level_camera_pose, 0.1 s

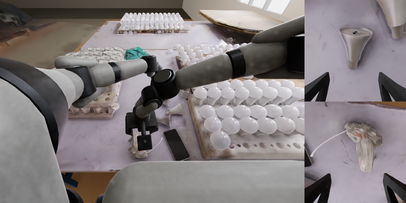R -43 435 255, -7 100 0, -98 -7 -16, 67. L 46 462 540, 22 96 15, -10 18 -98, 63. Base. Camera 584, 0 71 70, 100 0 0
R489609314493600500402493484067 L511615385522596515490518402063 B500500500

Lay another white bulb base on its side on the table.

R490609314494600499402494484068 L511616385522596515490517402064
